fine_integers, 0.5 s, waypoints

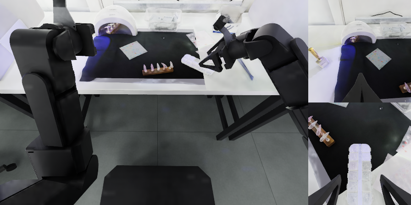R 602 -160 48, 40 57 -72, 83 -56 2, 66. L 570 210 153, 89 -5 -46, -5 -100 1, 0. Base. Camera 219 24 390, 50 0 -86, 1 -100 1
60210,-16034,4846,-23226,-12409,-9573,6630,57011,20979,15256,26569,-607,16143,0,0,0,0

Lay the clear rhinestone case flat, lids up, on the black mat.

61327,-14692,3405,-23268,-12299,-9580,6782,57018,20996,15282,26561,-609,16148,0,-12,0,6
